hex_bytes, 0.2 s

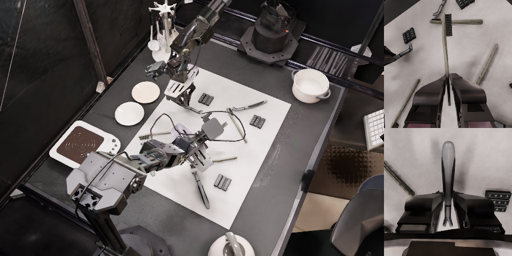R -19 936 728, 4 99 -11, 46 8 89, 10. L 28 928 575, 31 75 59, 60 33 -73, 2. Camera 989, 0 83 56, 100 0 0

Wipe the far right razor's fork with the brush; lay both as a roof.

70F83575C82289E6F6FFF800800800800800800FFF
